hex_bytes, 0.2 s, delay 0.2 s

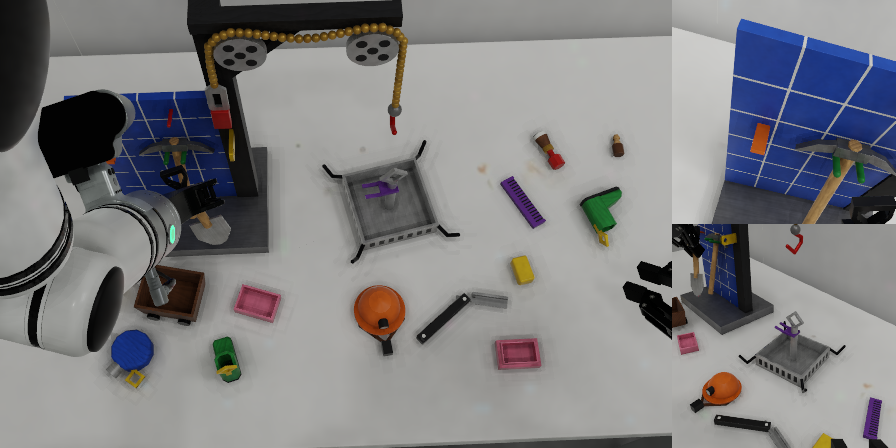R 281 649 221, -62 59 52, 64 0 77, 18. L -141 651 309, 6 83 56, 95 -22 23, 9. Camera 794, 0 92 40, 100 0 0

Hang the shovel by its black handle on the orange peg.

800800800800800800B6183E6CC83B84A88C94EFFF
